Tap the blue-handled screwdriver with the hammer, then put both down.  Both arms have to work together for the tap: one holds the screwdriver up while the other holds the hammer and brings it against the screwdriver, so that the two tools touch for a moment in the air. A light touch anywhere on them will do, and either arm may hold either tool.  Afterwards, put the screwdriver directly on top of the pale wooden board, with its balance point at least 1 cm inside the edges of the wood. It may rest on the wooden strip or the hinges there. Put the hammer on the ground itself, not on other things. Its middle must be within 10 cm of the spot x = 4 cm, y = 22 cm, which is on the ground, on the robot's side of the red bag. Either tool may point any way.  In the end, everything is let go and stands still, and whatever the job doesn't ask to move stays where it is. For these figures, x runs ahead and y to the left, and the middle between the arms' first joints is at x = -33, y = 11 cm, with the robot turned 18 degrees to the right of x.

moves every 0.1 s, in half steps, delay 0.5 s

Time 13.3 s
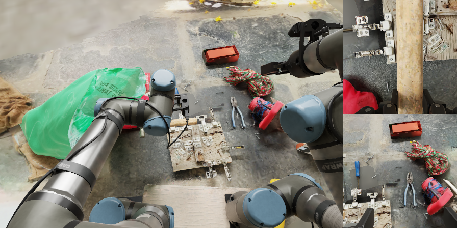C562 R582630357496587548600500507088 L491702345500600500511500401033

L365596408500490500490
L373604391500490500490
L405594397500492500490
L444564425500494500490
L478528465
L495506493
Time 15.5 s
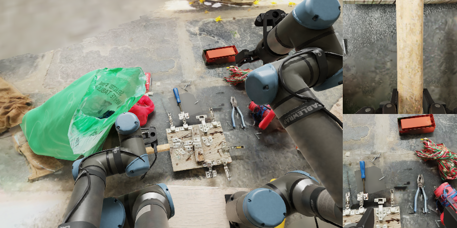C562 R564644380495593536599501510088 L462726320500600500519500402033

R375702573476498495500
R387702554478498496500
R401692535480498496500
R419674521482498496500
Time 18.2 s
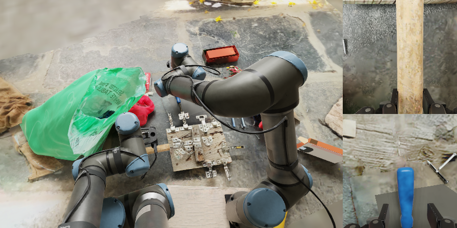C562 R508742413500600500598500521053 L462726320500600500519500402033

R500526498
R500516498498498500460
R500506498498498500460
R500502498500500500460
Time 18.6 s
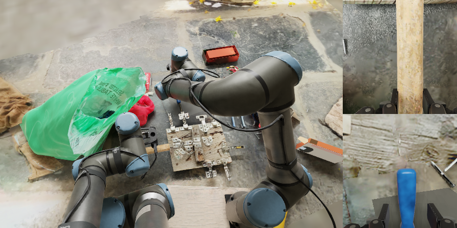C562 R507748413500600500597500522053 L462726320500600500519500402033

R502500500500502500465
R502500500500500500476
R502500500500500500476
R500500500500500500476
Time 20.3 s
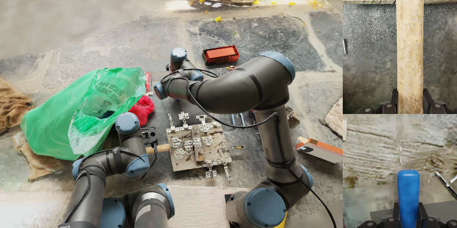C562 R506751418500600499597500523024 L462726320500600500519500402033

R494498532
R493496529
R492472531
R492448535
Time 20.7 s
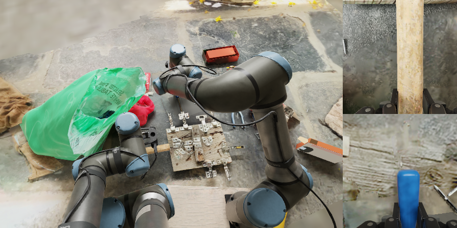C562 R505750422500600499597500523024 L462726320500600500519500402033

R490414515
R485392492
R470390458
R457404439
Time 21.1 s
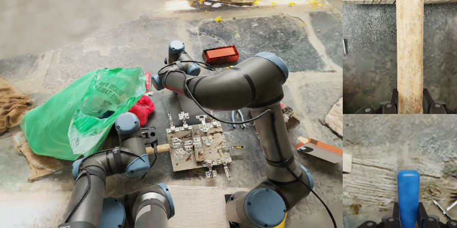C562 R504749428500600499597500523024 L462726320500600500519500402033

R467442452
R486474480
hold
hold
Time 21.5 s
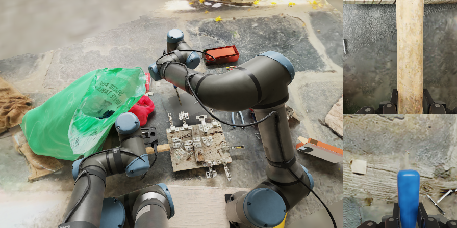C562 R501732428500600499597500523024 L462726320500600500519500402033

hold
hold
R501494490500502500490
R510482463500512500490
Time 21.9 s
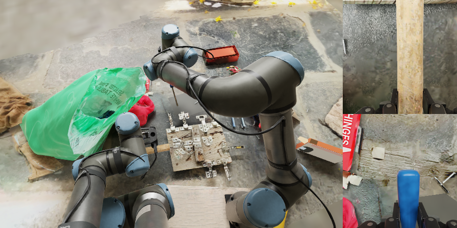C562 R497725422500600499597500523024 L462726320500600500519500402033

R522464426502524500490
R534452391502534500490
R547448366502540500490
R556454355500544500490
R563464354502546502490
R561476368502540502490
R552486391502532502490
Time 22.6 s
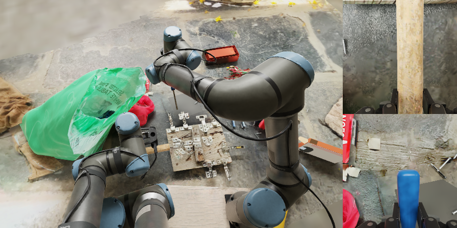C562 R501720410500600500599500510024 L462726320500600500519500402033

R534492431500520500490
R514498469500510500490
R503498494
R500500500
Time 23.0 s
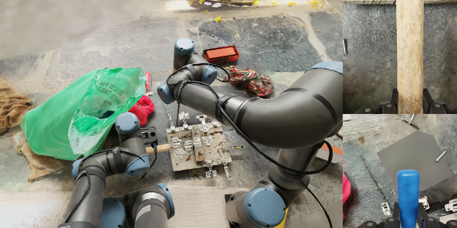C562 R513713384500600500598500482024 L462726320500600500519500402033

hold
hold
R487516468
R465548401500506500490
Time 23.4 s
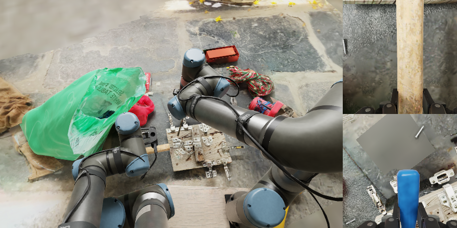C562 R517713375500600500596500473024 L462726320500600500519500402033

R455576342500508500490
R468568356500508500490
R488534424
R496508481
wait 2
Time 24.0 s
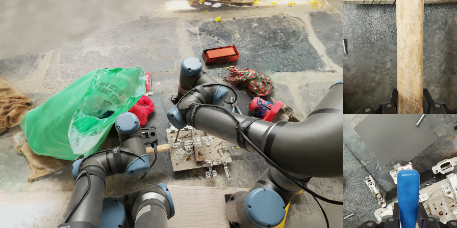C562 R512720360500600500596500470024 L462726320500600500519500402033

hold
L502500498
L504500498
L506500497
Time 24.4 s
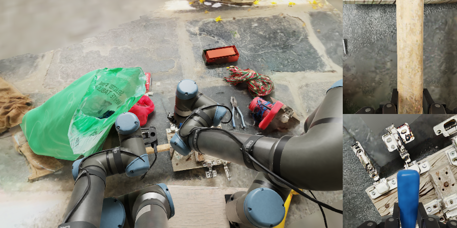C562 R511725351500600500595500469024 L462726320500600500519500402033

L506500499
L504500498
L504500498
L504500498
L506500497
L506500497
L506500497
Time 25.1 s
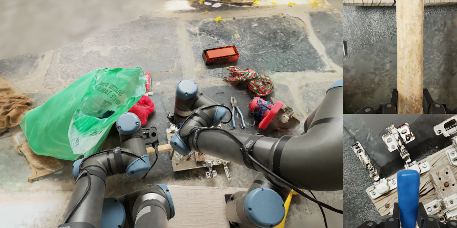C562 R511725351500600500595500469024 L463726320500600500519500402033

L504500498
L504500498
L504500498
L506500497
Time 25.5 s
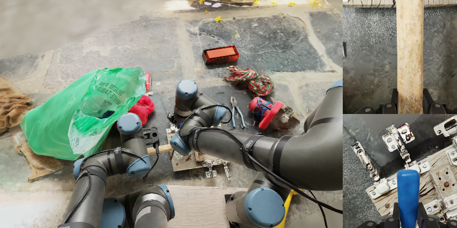C562 R511725351500600500595500469024 L464726320500600500519500402033

L504500496
L504500496
L504500498
L506500499
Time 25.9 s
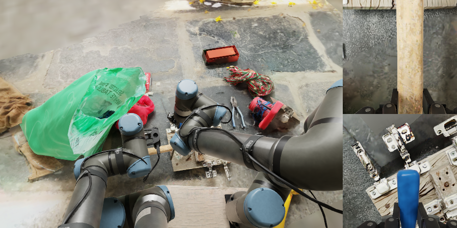C562 R511725351500600500595500469024 L465726320500600500519500402033

L506500499
L500500500
L500500500
hold
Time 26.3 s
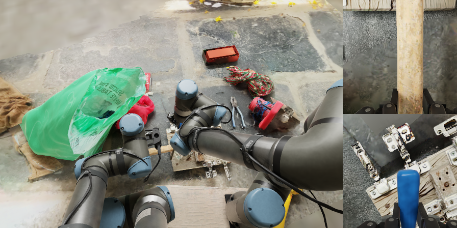C562 R511725351500600500595500469024 L466726319500600500519500402033

hold
L485488504
L471474511
L473476511
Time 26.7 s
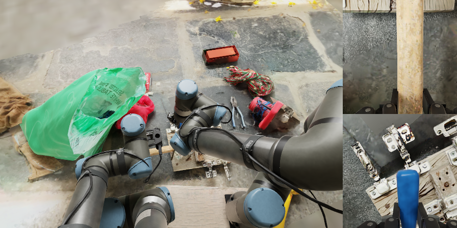C562 R511725351500600500595500469024 L466726319500600500519500402033

L487488505
hold
hold
hold
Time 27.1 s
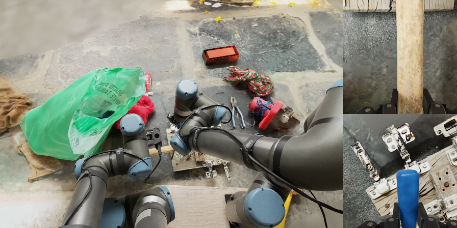C562 R511725351500600500595500469024 L464724319500600500519500402033

hold
R499502492 L498512502500502500490
R498506482 L498524504500506500490
R499510476 L495532506500508500490
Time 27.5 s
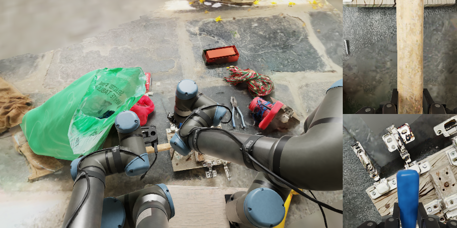C562 R511725351500600500595500469024 L462723320500600500519500402033

R499510476500502500490 L495532506500508500490
R500510478 L493530505500506500490
R500510478 L496532504500508500490
R500512478 L496532504500508500490
R498514478 L496532504500508500490
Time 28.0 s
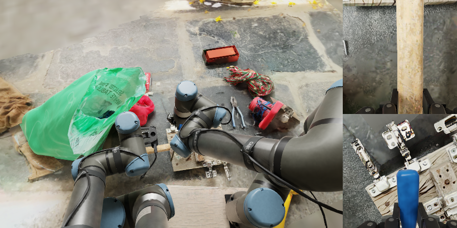C562 R510726349500600500595500469024 L462726321500600500516500401033

R498514478 L495532506500506500490
R500514480498502500490 L495530506500508500490
R502518484 L496530504500508500490
R501522488 L496530502500506500490
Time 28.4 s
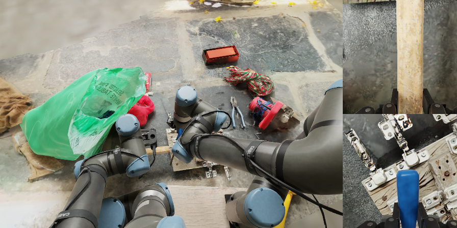C562 R510727345500600500595500468024 L461732321500600500511500401033

R501526490 L498534502500506500490
R501526490 L498534502
R501524492 L498530502500506500490
R503524494 L498528502
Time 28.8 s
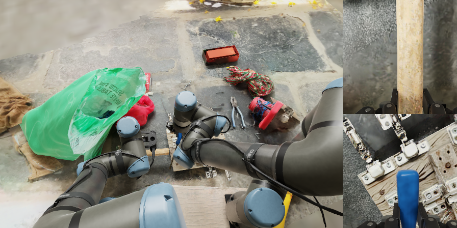C562 R509730341500600500595500467024 L460737322500600500506500400033

R502524496 L500530502
R502526498 L500534500
R502526498 L500534498
R502526498 L500530498
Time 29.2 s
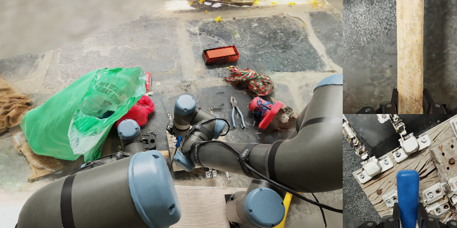C562 R509734340500600500595500467024 L460743323500600500503500400033

R504516498500500498522 L500518500498500500523
R502508498500500498522 L500508500500500500523
R504502500500500498522 L500500502500500500523
R502502500500500500514 L500500500500500500517
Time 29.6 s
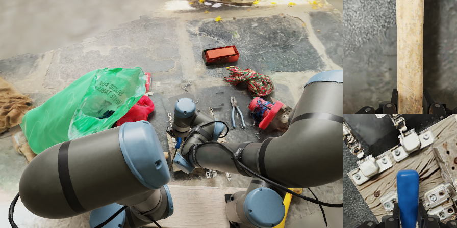C562 R509738339500600500595500467024 L460749323500600500502500400033

hold
hold
hold
hold
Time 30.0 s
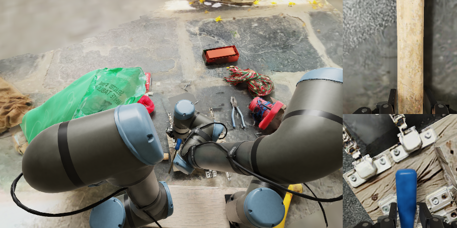C562 R509740339500600500595500467045 L460751323500600500502500400052

hold
hold
hold
hold
